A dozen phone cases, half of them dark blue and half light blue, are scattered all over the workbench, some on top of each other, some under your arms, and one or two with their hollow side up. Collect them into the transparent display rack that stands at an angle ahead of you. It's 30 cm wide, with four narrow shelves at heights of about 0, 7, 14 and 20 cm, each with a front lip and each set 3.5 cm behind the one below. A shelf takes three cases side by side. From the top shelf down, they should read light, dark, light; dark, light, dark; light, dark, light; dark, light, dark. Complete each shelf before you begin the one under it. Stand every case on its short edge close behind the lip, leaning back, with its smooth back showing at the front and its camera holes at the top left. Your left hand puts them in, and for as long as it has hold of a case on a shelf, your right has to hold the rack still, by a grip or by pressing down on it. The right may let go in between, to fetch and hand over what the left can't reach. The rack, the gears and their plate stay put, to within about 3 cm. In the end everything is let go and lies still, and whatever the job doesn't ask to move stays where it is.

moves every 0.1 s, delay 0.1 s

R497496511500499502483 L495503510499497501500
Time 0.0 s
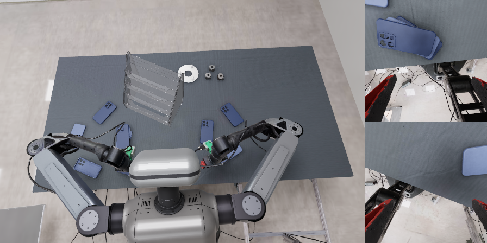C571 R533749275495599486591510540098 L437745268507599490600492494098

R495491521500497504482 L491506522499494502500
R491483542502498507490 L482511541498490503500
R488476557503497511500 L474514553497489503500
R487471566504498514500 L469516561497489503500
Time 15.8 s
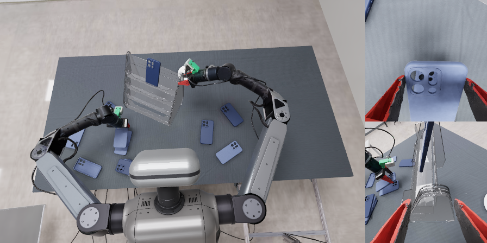C571 R493714374418555518540530586051 L413763335506598517600496491071

L515443537524507492490
L515443537524506492490
L516443537523506493490
L518443537522506493490
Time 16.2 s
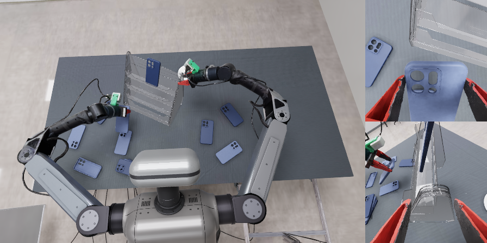C571 R493714374418555518540530586051 L419744349517588544598491481071

L519442538522506493490
L518443537521506494490
L518444537520506495490
L517443538520505495490
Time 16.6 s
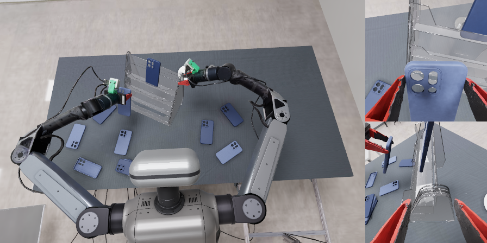C571 R493714374418555518540530586051 L425721364528569566595490470071

L520442538520505495490
L519443538519505496490
L519443537518505496490
L520449538516504497490
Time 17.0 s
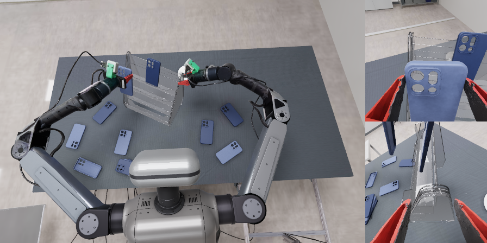C571 R493714374418555518540530586051 L431699380537547580592494461071

L521454538515503498490
L523474536509502499490
L523491533504502500490
L517503522
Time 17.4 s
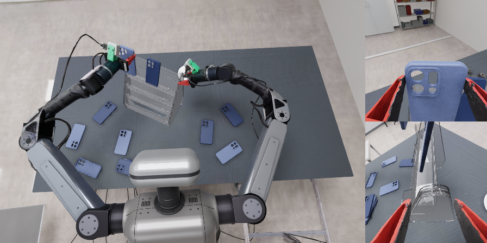C571 R493714374418555518540530586051 L437685395540532586591499458071

L512507512
L506507506
L502503503
hold
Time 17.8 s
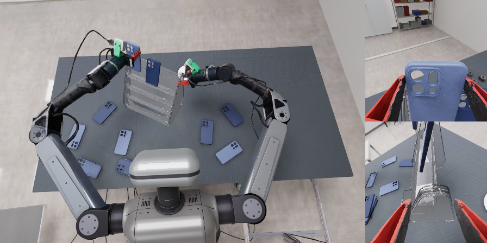C571 R493714374418555518540530586051 L442687400541532585590499457071

hold
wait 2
L500503501
L501508502
L500521502497499502490
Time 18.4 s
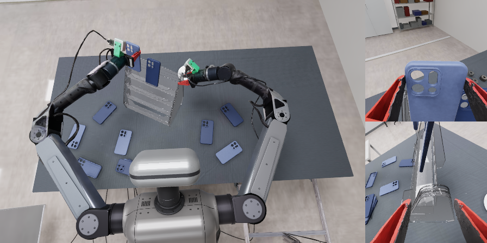C571 R493714374418555518540530586051 L442687400541531586590500457071

L500532501494499502490
L501536500493499503490
L501535499494500503490
L501528499495500502490
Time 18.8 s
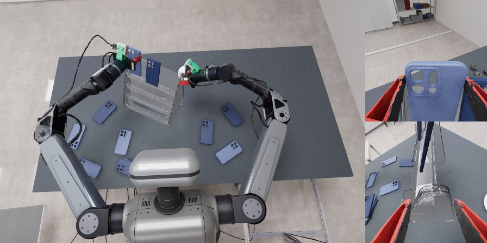C571 R493714374418555518540530586051 L441698401539538584591500458071

L501523499496500501490
L501514499497500501490
L501508500
L501502500
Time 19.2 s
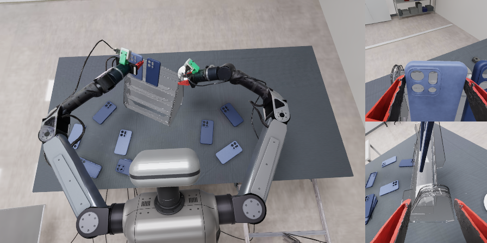C571 R493714374418555518540530586051 L441707400539543582591499458071

L501502500
hold
hold
L501501499500500500514
L501501499500500500508
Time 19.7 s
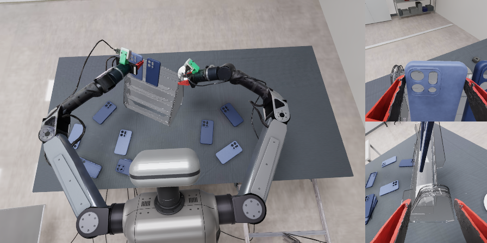C571 R493714374418555518540530586051 L441707401539543582591499458072

L501500499500500501505
hold
hold
hold
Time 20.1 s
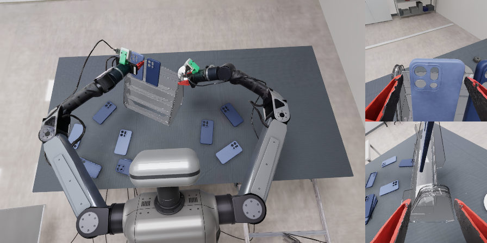C571 R493714374418555518540530586051 L441707401538543582591500458080

L496495494
L492489489
L487494475498499500519
L478503466494498500519
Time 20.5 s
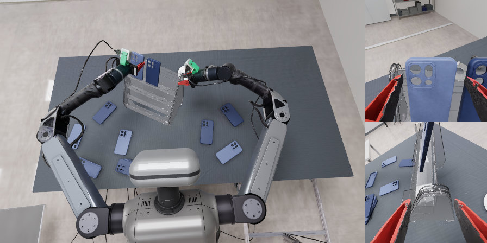C571 R493714374418555518540530586051 L440705396538544581591500458087

L475524457488497503511
L474540453484496504500
L476546451482497505500
L476547450481496506500
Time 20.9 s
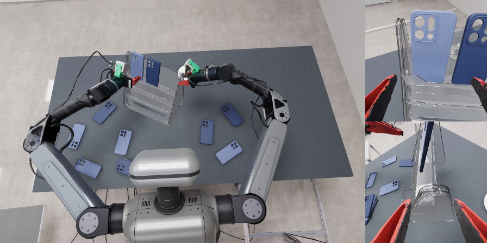C571 R493714374418555518540530586051 L433718378533561572592495462097

L477545451481496507500
L479545450480497507500
L478545450479496508500
L478544451479496508500
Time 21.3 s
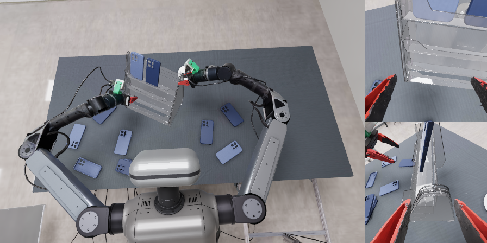C571 R493714374418555518540530586051 L426733360524580556595494468097

L479545451479496508500
L479546450478496509500
L479545449476496510500
L480544450475496510500
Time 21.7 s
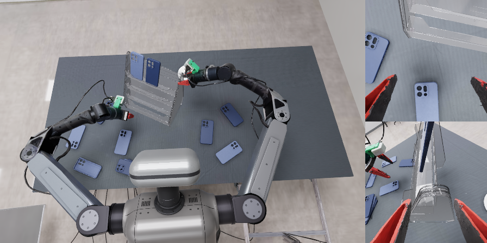C571 R493714374418555518540530586051 L418751340511595529597497475097

L485540459479497508500
L488537467483497506500
L494528482490498503500
L498521493496499501500
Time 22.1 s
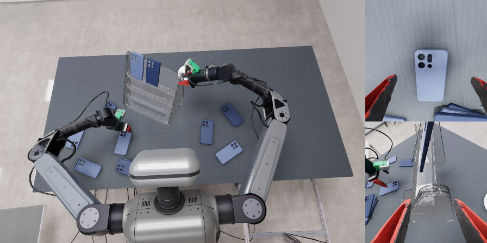C571 R493714374418555518540530586051 L412767324501600502598500480097

L500512498
L500506500
L500503500
L500501500
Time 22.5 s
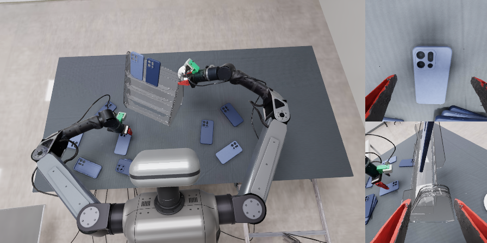C571 R493714374418555518540530586051 L412771323500600500598500480097

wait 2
L500507501
L500514502
L499525501
L500531501
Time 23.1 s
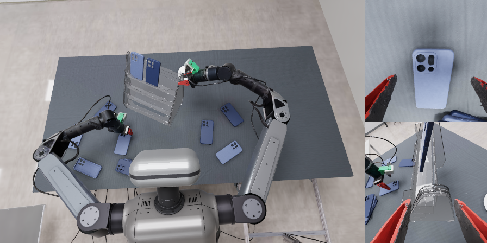C571 R493714374418555518540530586051 L412776324500600500598500480097

L500528499
L501521499
L500513500
L500508501
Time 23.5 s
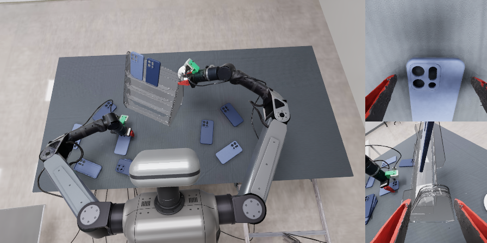C571 R493714374418555518540530586051 L412784323500600500598500480097

L500504500
hold
L500501500500500501460
L500501500500500501460
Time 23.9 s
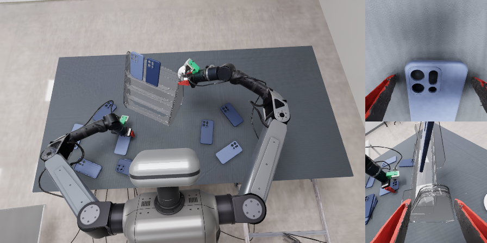C571 R493714374418555518540530586051 L412786323500600500598500480091

L500501500499500500474
L499500500499500500488
L499500500500499500488
L499500500500499500488
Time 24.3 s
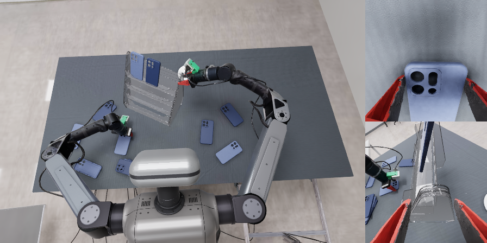C571 R493714374418555518540530586051 L412786324500600500598500480071

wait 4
L499491500
L498482499
L502468502502501500490
L506456507506502500490
L520449516513505497490
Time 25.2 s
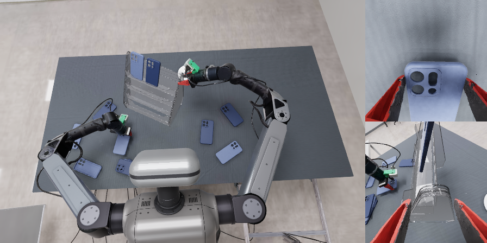C571 R493714374418555518540530586051 L412778324500600501598500480071

L530448522519508495490
L538447525522509494490
L542446524523509494490
L542446524522509494490
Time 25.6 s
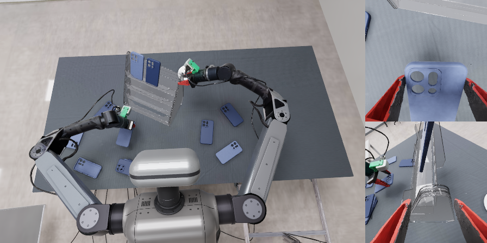C571 R493714374418555518540530586051 L423758333506596526596502472071

L543446524521508493490
L543445524521507492490
L543445524520506492490
L542446523519506492490
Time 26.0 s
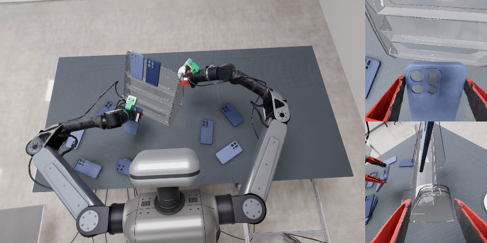C571 R493714374418555518540530586051 L440735346518581555594503465071

L543446523519506492490
L543446523518505492490
L543445524517504492490
L543445524517503492490
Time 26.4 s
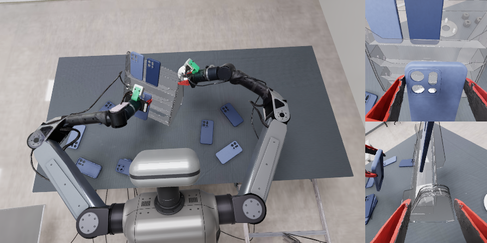C571 R493714374418555518540530586051 L453717355528565570592503461071

L542445524517503492490
L543446522516503491490
L543446523515503491490
L540455526512503493490
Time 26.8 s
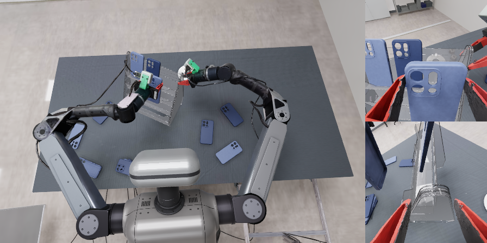C571 R493714374418555518540530586051 L469695365537543582591501459071

L538464529510502495490
L529483528505501497490
L524498525
L514506516
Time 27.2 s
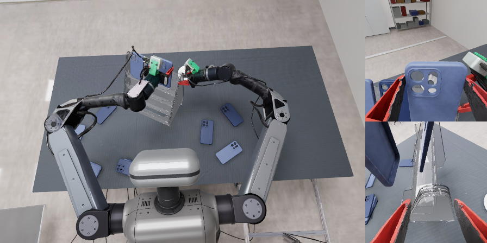C571 R493714374418555518540530586051 L480684377540532586591500458071

L508509508
L505505502
L502500501
L501498500
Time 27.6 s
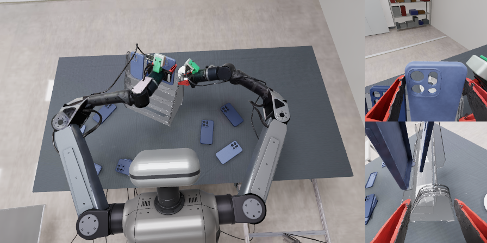C571 R493714374418555518540530586051 L483687381540532586591499458071

L501498500
L501498500
L501498500
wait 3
L501504500
L502510501500500501490
L502523501498499502490
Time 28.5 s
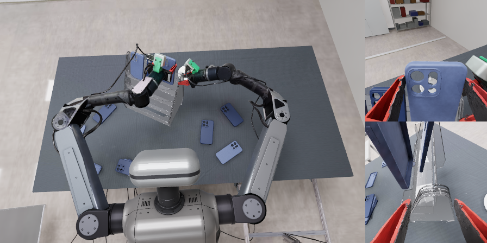C571 R493714374418555518540530586051 L483687381541531586590500457071

L502533501495499503490
L501538499493500503490
L500537498493500503490
L499530499494499502490
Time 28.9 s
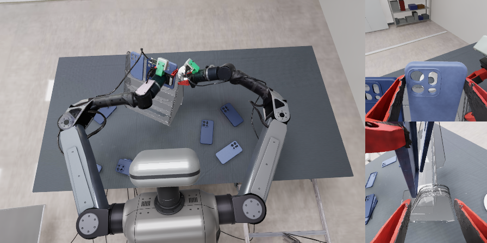C571 R493714374418555518540530586051 L484699381539538584590501457071

L499525499495499501490
L500515499
L500509499
L500504500
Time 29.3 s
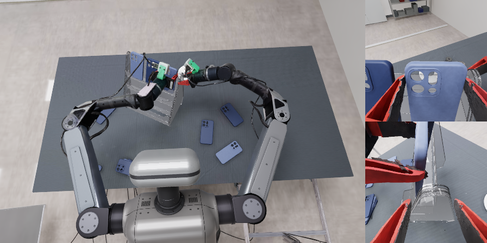C571 R493714374418555518540530586051 L484706381539542582591500457071

L499503500
L499502500
L500502500
L499502500
L500502499
hold
L500501499500500501514
L500500500500500501509
L500500500500500500505
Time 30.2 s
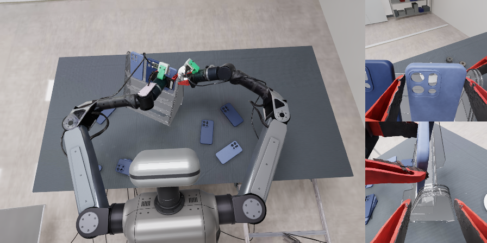C571 R493714374418555518540530586051 L483706381538542582591501458077

hold
hold
hold
L496495494
L491491488
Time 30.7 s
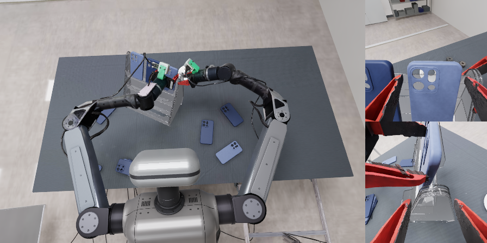C571 R493714374418555518540530586051 L483706381538542582591501458080

L484492474497500497519
L473495465493498495519
L463507456487497493511
L457515451482496491500
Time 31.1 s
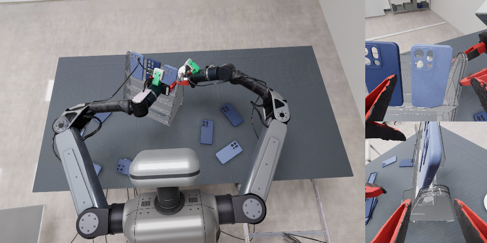C571 R493714374418555518540530586051 L478705369540546579591493458097

L454521449479493491500
L453523450479491491500
L456526449479490491500
L455528449477489491500
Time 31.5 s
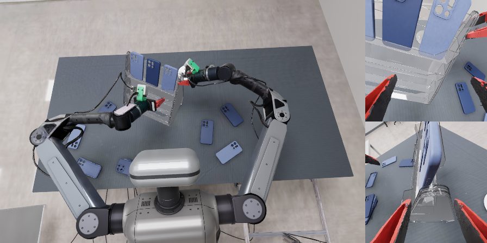C571 R493714374418555518540530586051 L461714345541563566591466476097

L456530449476487492500
L457530450476485493500
L458531449476484494500
L458532450475482494500
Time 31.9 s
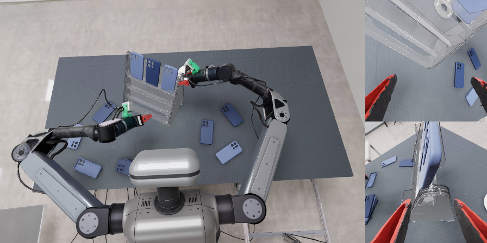C571 R493714374418555518540530586051 L447727324539578549587452508097

L458533450474479494500
L459534450473477495500
L460536450472476496500
L460537451471474497500
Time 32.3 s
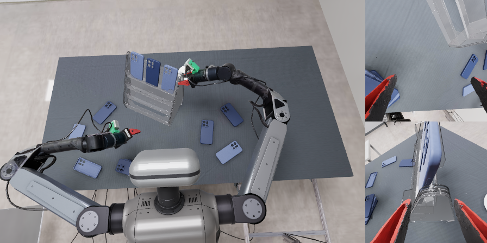C571 R493714374418555518540530586051 L434738306535588531576454546097

L460537451469472498500
L461538451468470499500
L465537457471472500500
L468535462474475502500
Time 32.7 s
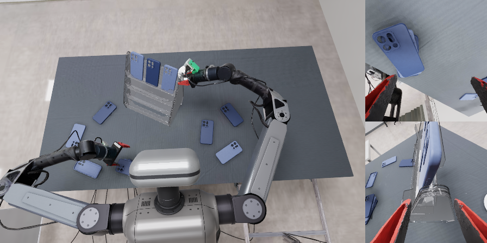C571 R493714374418555518540530586051 L421753285533594504548480585097

L480529476483484501500
L489524488491492501500
L496516496497496500500
L499509499
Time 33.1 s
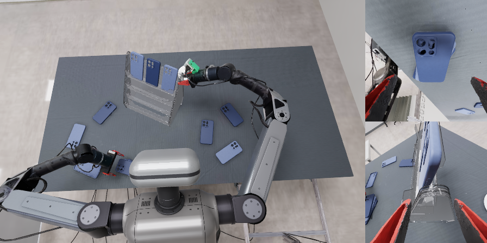C571 R493714374418555518540530586051 L414764276533594490530499595097

L500504500
L500502501
hold
hold
